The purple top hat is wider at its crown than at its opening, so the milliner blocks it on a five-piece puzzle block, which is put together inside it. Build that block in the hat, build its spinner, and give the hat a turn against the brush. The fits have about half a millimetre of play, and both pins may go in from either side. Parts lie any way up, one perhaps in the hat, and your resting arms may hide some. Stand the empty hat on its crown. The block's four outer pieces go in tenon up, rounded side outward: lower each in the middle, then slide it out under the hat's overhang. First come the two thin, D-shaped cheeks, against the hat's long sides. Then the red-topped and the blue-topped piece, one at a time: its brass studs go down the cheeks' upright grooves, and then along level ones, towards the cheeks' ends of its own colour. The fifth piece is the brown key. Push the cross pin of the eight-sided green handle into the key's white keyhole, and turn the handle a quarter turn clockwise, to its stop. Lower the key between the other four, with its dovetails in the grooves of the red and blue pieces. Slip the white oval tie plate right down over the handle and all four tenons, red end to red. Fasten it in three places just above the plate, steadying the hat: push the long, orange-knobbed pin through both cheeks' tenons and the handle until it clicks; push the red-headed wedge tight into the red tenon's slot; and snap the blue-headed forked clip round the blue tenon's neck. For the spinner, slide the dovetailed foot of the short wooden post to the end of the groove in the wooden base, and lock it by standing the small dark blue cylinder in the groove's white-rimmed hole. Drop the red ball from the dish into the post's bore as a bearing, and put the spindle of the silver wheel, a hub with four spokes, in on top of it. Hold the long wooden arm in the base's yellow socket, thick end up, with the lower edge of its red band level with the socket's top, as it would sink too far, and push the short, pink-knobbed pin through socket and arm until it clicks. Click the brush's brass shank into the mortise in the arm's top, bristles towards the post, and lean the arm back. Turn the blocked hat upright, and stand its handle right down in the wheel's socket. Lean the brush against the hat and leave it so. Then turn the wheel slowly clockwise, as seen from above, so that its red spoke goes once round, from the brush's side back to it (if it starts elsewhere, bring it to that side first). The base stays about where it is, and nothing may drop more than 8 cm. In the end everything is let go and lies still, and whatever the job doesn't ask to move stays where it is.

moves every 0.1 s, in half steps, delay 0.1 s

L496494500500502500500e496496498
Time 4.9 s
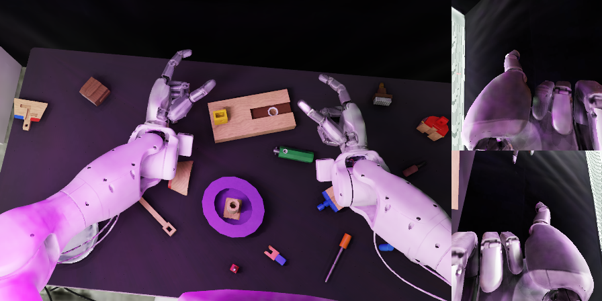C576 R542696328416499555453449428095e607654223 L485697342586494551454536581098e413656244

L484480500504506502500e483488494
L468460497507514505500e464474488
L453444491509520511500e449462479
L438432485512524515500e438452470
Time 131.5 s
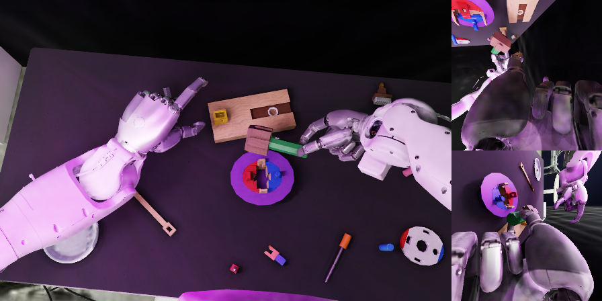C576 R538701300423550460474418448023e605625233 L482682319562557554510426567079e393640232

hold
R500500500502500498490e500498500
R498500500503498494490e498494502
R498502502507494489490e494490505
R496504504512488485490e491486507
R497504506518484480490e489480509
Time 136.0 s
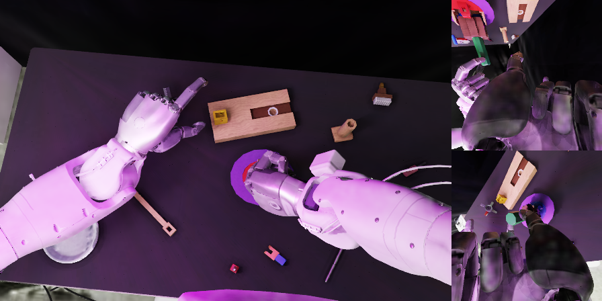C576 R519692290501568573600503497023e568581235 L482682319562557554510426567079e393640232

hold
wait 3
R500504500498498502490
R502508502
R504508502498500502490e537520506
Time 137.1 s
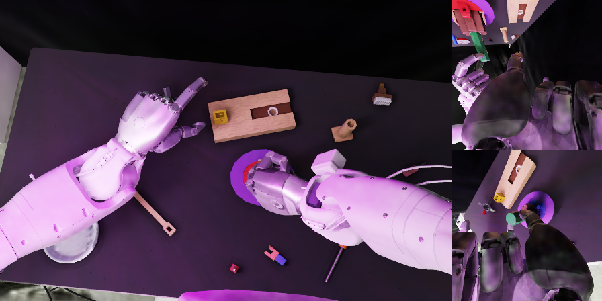C576 R520695291498570572600505497023e574586237 L482682319562557554510426567079e393640232

R500508500
R502510498
R502514496e511512505
R502514496e511514505
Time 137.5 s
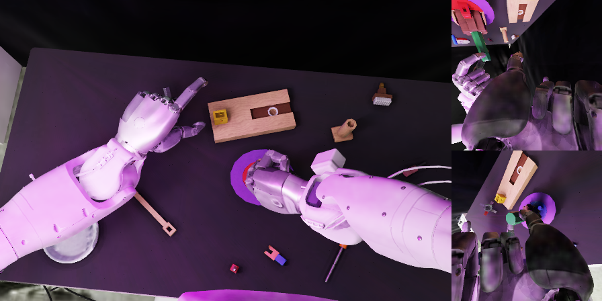C576 R520695292498568573600506497023e574587238 L482682319562557554510426567079e393640232

R502518496
R500500500500500500490
R500500500
R500496502
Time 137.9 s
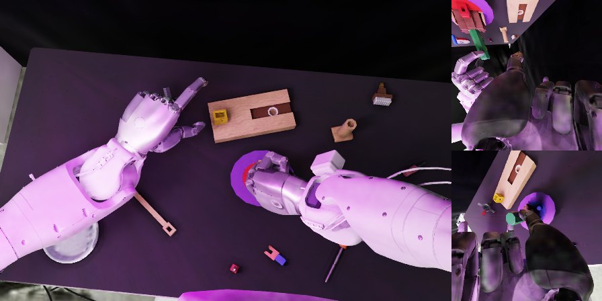C576 R520696291498569572600506497023e575588238 L482682319562557554510426567079e393640232

hold
hold
R502496498498500498490
R502492498
R500490498
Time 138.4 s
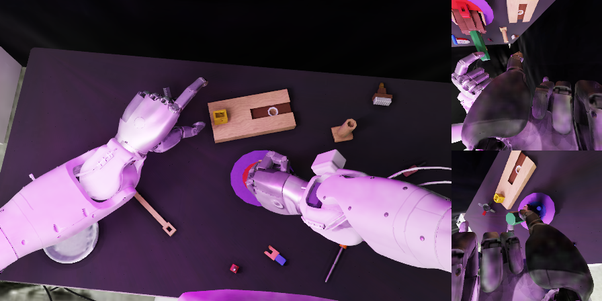C576 R520696291498569572600505497023e575587237 L482682319562557554510426567079e393640232

R500490498500500498490
R500494498
hold
hold
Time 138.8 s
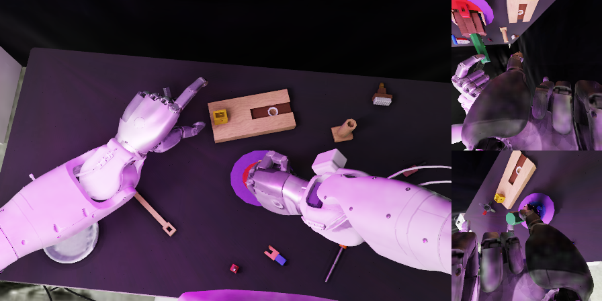C576 R520694291499569572600505497023e575585236 L482682319562557554510426567079e393640232

hold
R500502500502500502490
R500504498506498501490
R502508498
R500510500
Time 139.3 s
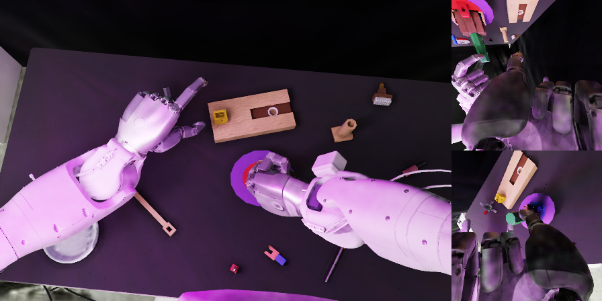C576 R520695290498568573600505498023e575586237 L482682319562557554510426567079e393640232

R500508500
R500508500
R500508500
R500508500
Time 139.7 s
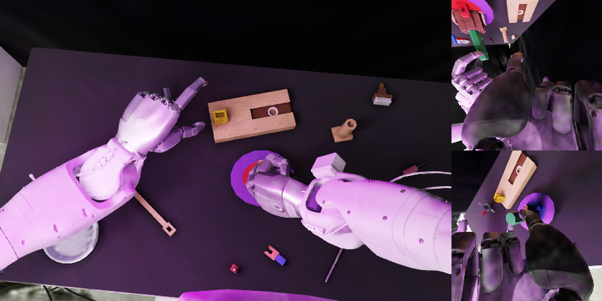C576 R520696290498568574600505498023e575587238 L482682319562557554510426567079e393640232

R500506500
R500506500
R500506500e508510503
R500508500e510510503
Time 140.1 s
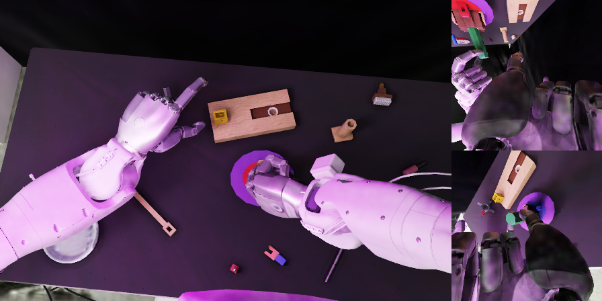C576 R520698290498568574600505498023e575588239 L482682319562557554510426567079e393640232

R500506500
R500506500
R500508500
R500508500
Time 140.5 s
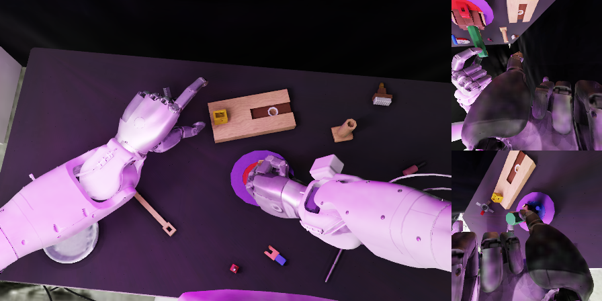C576 R520699290498568574600505498023e576590239 L482682319562557554510426567079e393640232

R500506500
hold
hold
hold
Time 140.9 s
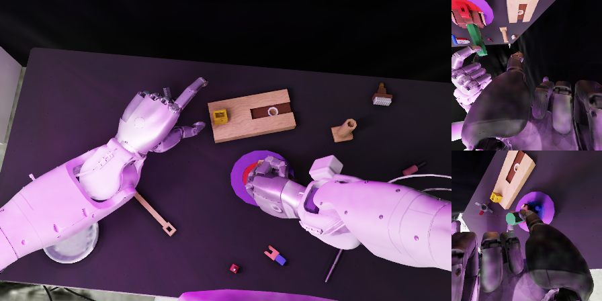C576 R520700290498568574600505498023e576591240 L482682319562557554510426567079e393640232

hold
R500506500
R500512500
R500512500
R500512500
R500510500
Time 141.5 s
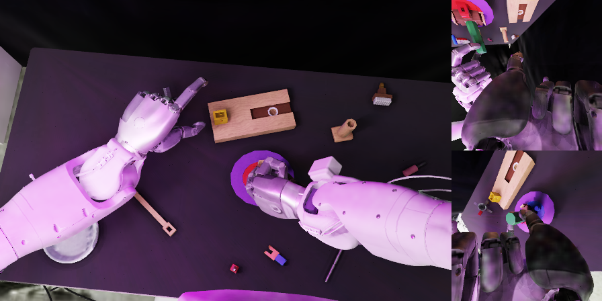C576 R520702290498567574600505498023e576592241 L482682319562557554510426567079e393640232

R500508500
R500508500
R500508500
R500508500
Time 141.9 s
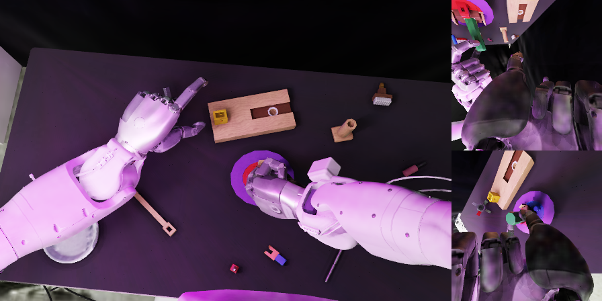C576 R520704290498567574600505498023e574593242 L482682319562557554510426567079e393640232

R500508500
R500508498
R500508498
R500506500
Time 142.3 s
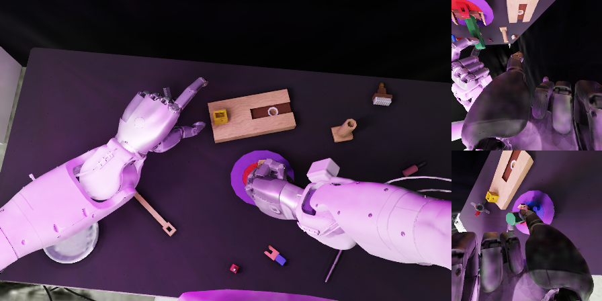C576 R520706290498567574600505498023e573594242 L482682319562557554510426567079e393640232

R500506500
R500506500
R500504500
R500506500500502500490
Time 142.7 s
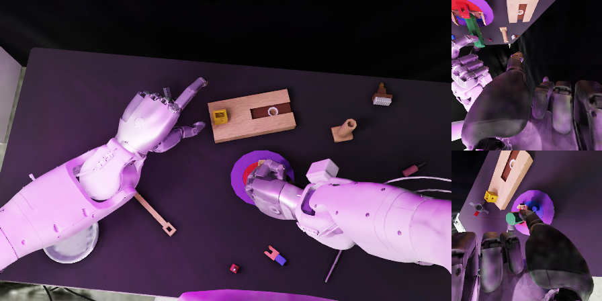C576 R520707290498567574600505498023e572595243 L482682319562557554510426567079e393640232

R500508498
R500504500e512508501
Re512506499
hold
